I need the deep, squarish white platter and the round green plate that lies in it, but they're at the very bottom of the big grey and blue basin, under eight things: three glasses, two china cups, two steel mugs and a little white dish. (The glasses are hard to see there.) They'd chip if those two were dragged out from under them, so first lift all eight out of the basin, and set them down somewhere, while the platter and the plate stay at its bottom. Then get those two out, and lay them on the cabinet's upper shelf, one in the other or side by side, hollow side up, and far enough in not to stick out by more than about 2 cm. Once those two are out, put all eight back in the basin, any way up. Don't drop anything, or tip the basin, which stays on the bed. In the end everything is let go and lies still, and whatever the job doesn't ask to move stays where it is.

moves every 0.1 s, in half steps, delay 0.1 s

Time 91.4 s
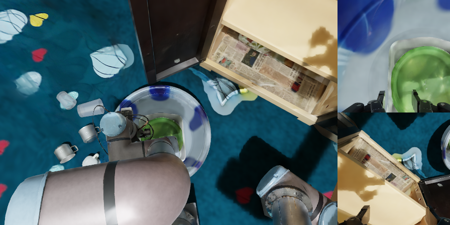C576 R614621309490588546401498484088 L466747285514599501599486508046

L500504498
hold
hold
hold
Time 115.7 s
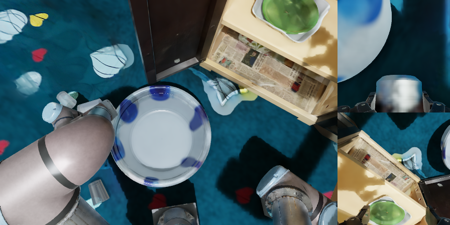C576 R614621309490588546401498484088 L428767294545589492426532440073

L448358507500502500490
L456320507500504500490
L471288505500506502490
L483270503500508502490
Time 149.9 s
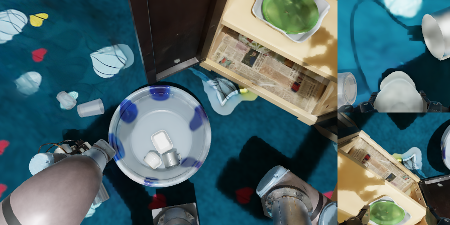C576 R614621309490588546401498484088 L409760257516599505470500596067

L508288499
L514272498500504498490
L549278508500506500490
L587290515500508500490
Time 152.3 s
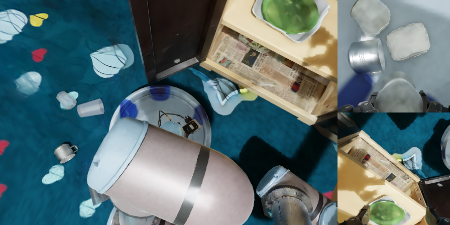C576 R614621309490588546401498484088 L513750278517598503486500599067

L507594497
L502574498
L500548498
L500530498
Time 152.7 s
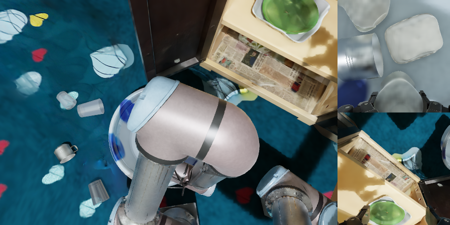C576 R614621309490588546401498484088 L515762278517598503486500599067

L500516498
L500508500
L500506500
hold
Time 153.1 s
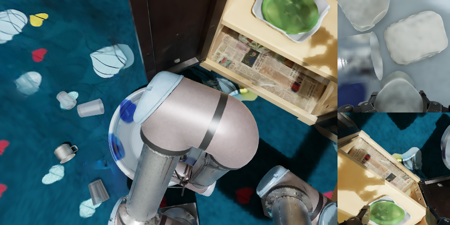C576 R614621309490588546401498484088 L515764278517598503486500599067

hold
hold
hold
hold
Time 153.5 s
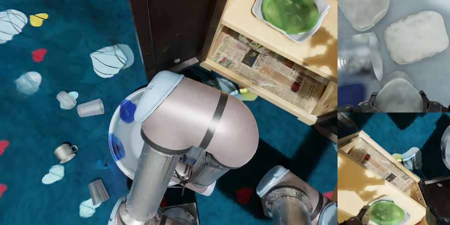C576 R614621309490588546401498484088 L515764278517599502486500599067

L500498500500500500514
L500498500500500500513
L500498500500500500513
L500498500500500500513
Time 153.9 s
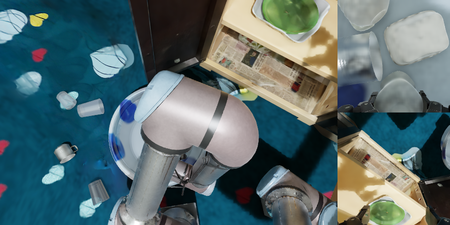C576 R614621309490588546401498484088 L515765278517599502486500599069

L500498500500500500509
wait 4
L498486500
L494472499
L480436497500496500500
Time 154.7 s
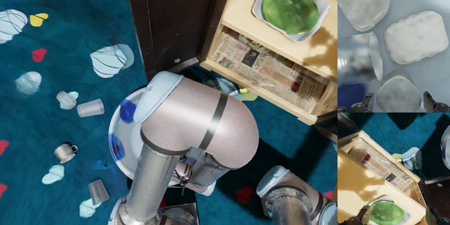C576 R614621309490588546401498484088 L515764278517599502486500599080

L465402494500490500500
L429368488500474500500
L397346483500458500500
L370332476502444500500
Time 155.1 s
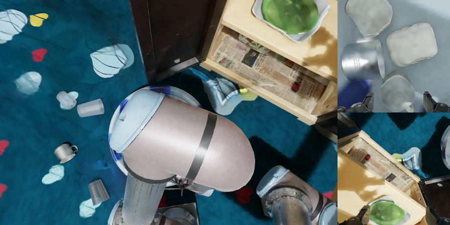C576 R614621309490588546401498484088 L510753277517599503482500598080

L353326471502436500500
L336332462504424501500
L323342454504416501500
L307374439505400497500
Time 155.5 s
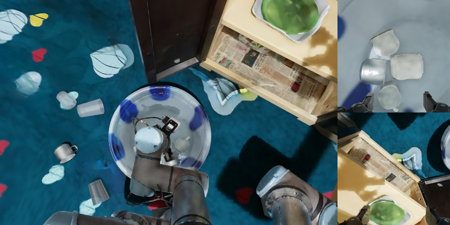C576 R614621309490588546401498484088 L493733275515598508457499590080

L295404427507388495500
L288438409508376491500
L286464397510368488500
L291482379513366484505
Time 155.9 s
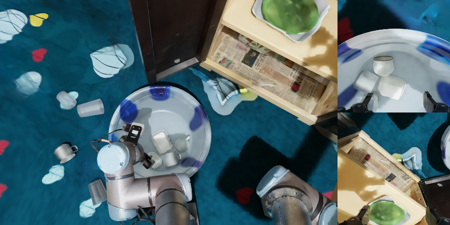C576 R614621309490588546401498484088 L469720266512598516422499563080

L297494368515364482505
L312524355516372480507
L323550346516380478507
L344584344514394480500
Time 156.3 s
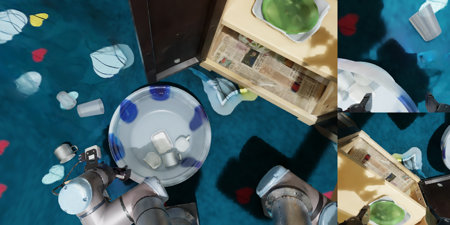C576 R614621309490588546401498484088 L445720251506596527401503511085

L360612344514406480500
L382622358513422482500
L400624370511434484500
L422612396510450488500
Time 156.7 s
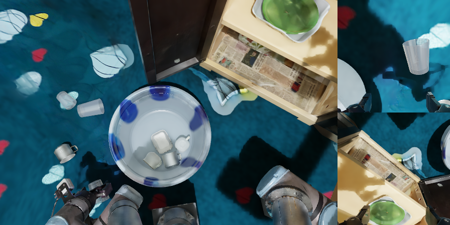C576 R614621309490588546401498484088 L427731233502594534405512472087

L441600419508462491500
L462580451505474495500
L476564476503484496500
L487544492500492498500
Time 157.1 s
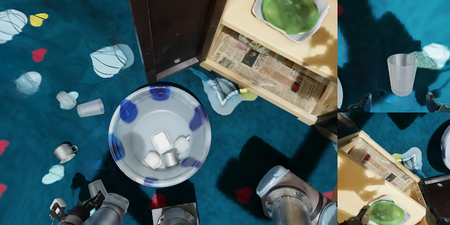C576 R614621309490588546401498484088 L419743223500593537412518456087

L492528499
L496516501
L498508500
L498506500
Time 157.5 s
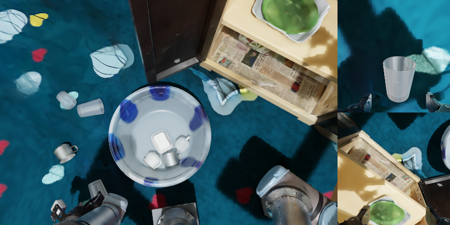C576 R614621309490588546401498484088 L418747222499593538413518454087

hold
hold
hold
hold
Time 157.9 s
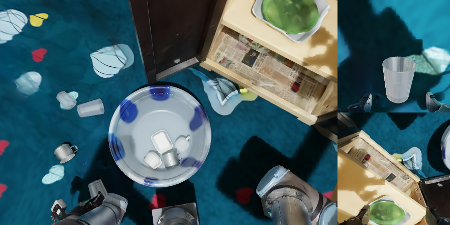C576 R614621309490588546401498484088 L418748222499593537413518453087

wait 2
L497508504
L497520508
L495542515502502500500
L494562521
L495574528
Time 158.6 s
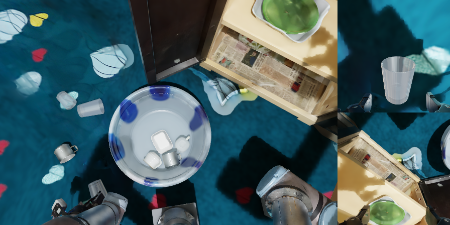C576 R614621309490588546401498484088 L417750223499593538413518454087

L497580532
L498582534
L500582535
L501574531
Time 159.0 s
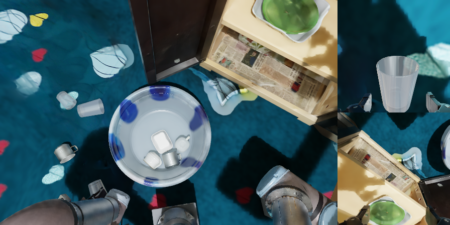C576 R614621309490588546401498484088 L417759226499592538413518454087

L502564527
L501548520
L502534514
L501522508
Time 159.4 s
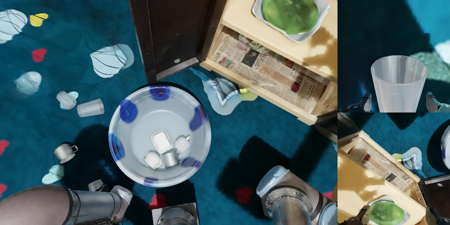C576 R614621309490588546401498484088 L417767230499592538413518454087

L501512504
L502506502500500500460
L500500500500500500460
L500498500500500500460
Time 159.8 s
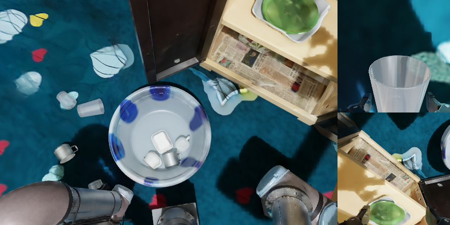C576 R614621309490588546401498484088 L417769230499592538413518454086

L500496498
L500496498500500500460
L500496498500500500460
L500496498500500500460
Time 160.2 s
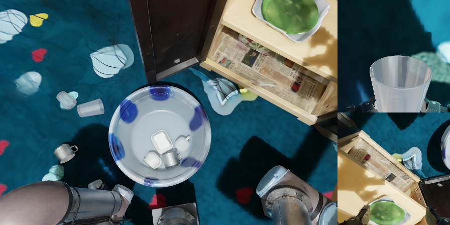C576 R614621309490588546401498484088 L417769230499592538413518454065

L500496500500500500460
hold
hold
hold
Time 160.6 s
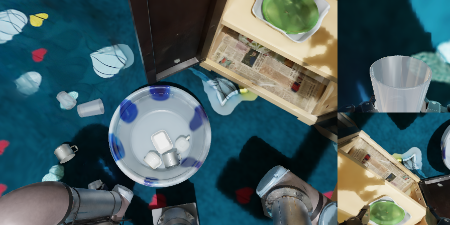C576 R614621309490588546401498484088 L417769230499592538413518454065

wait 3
L500488500
L500474500
L505438507500504500490
L511406516498506500490
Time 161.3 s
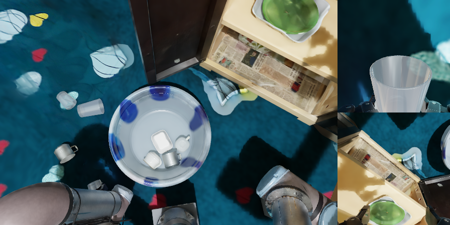C576 R614621309490588546401498484088 L417767230499592538413518454065

L528366539498516502490
L542338562496524501490
L555318580496530501490
L564308590493534503490
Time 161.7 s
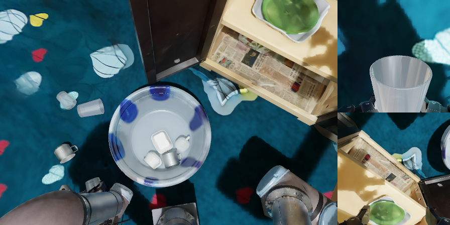C576 R614621309490588546401498484088 L419753235501593537411518459065

L571304597493536503490
L576302602493538503490
L585310610493544503490
L594316617494548501490
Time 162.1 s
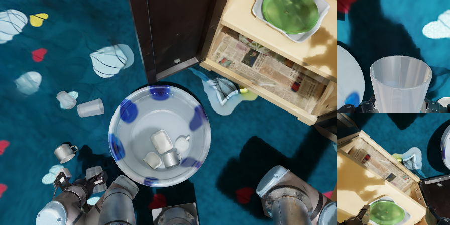C576 R614621309490588546401498484088 L427730246506594534405516472065

L612346630494554501490
L629374639496560501490
L650414647496566501490
L663446651496572499490
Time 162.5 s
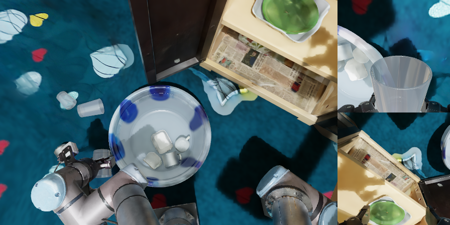C576 R614621309490588546401498484088 L440710262512595530401515493065

L678470648498576500490
L689484643498578498490
L697510631501576496490
L701534619501574494490
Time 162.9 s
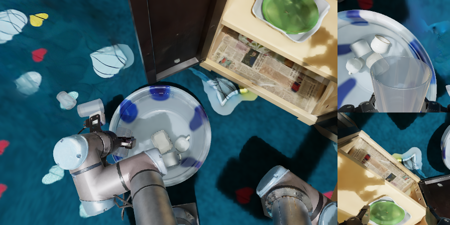C576 R614621309490588546401498484088 L460706280521595523404515524065

L694574600503568494490
L684606586503562494490
L671640569503554494490
L659664553503550494490
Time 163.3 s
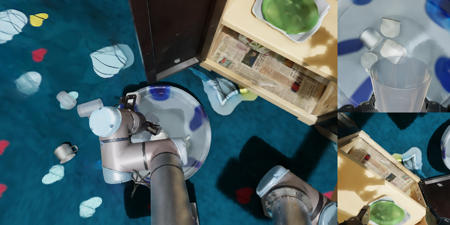C576 R614621309490588546401498484088 L483713293529594517415517550065

L649678543503544494490
L640686538505542495490
L621682531503536494490
L604674524503530494490
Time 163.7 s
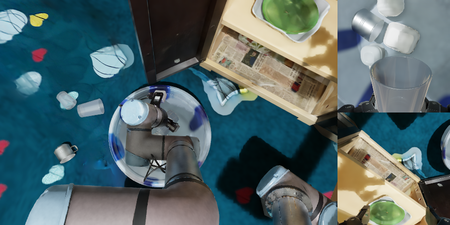C576 R614621309490588546401498484088 L502733300534593512427518566065

L574658517503520496490
L547646510503514496490
L528628505502508498490
L514616502
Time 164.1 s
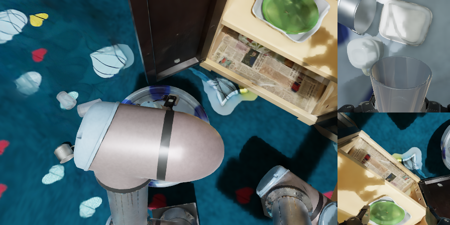C576 R614621309490588546401498484088 L511753302537593510434518573065

L506592501
L504570501
L502546500
L502528500
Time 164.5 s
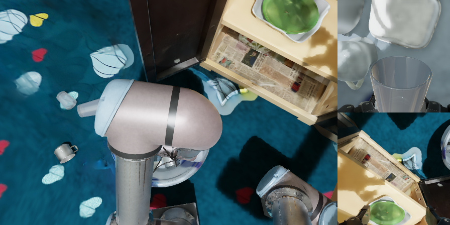C576 R614621309490588546401498484088 L513764302537592510435518574065

L500516500
L500508500
L500504500
hold
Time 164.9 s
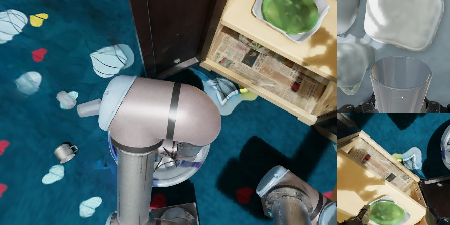C576 R614621309490588546401498484088 L513767302537592510435518574065

hold
hold
hold
L500498500498500500514
L500498500498500500513
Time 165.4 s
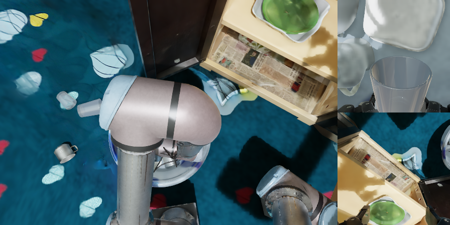C576 R614621309490588546401498484088 L513767302537592510436518574065

L500498500500500500513
L500498502500500500513
L500498500500500500509
hold
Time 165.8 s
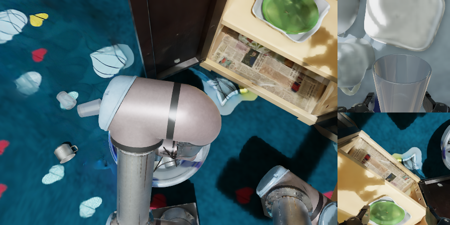C576 R614621309490588546401498484088 L513767302537592509436519574078

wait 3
L494490499
L490476496
L473442493500496500500
L457412489
L426378479498486502500
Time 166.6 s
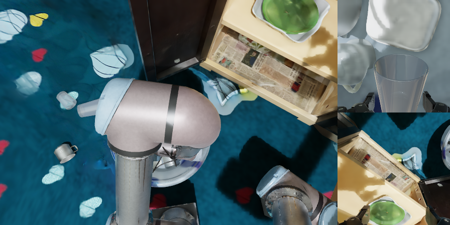C576 R614621309490588546401498484088 L511764302537592509435519574078

L401352471493476503500
L380336466491468505500
L367326461491462507500
L351328455489456506500
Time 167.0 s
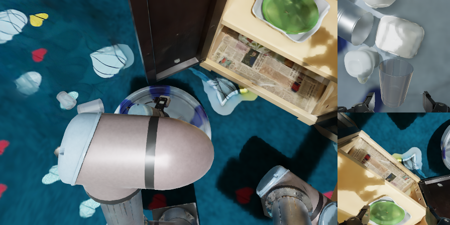C576 R614621309490588546401498484088 L501747300535593510429519568078

L340334451489452506500
L325352446489444506500
L311368444489438506500
L297398439489432504500
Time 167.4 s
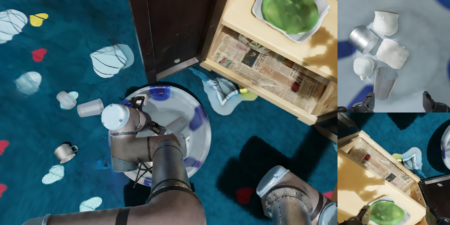C576 R614621309490588546401498484088 L482727294531594513417520552078

L287420438491426505500
L280448434491422505505
L274468433491418507505
L270486433491416507507
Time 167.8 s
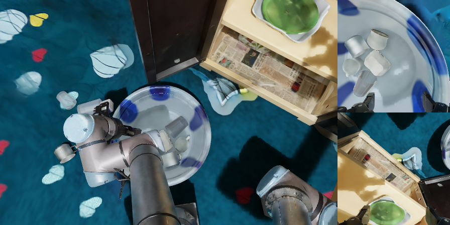C576 R614621309490588546401498484088 L457717287524596517405520524078

L268498432491416505507
L270518433491418505500
L270532433491420503500
L276556434493424503500
